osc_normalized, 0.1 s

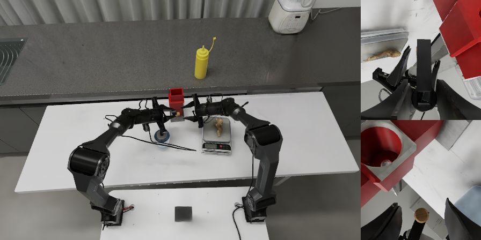R 407 -17 132, 23 84 -49, -71 -21 -68, 46. L 374 43 179, 42 -74 -52, 90 26 36, 25. Camera -162 13 983, 53 -1 -85, -3 -100 -1

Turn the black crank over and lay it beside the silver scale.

[-0.010, 0.029, 0.000, 0.000, 0.001, 0.005, 0.15, 0.000, 0.000, 0.000, 0.000, 0.000, 0.000, 1.00]
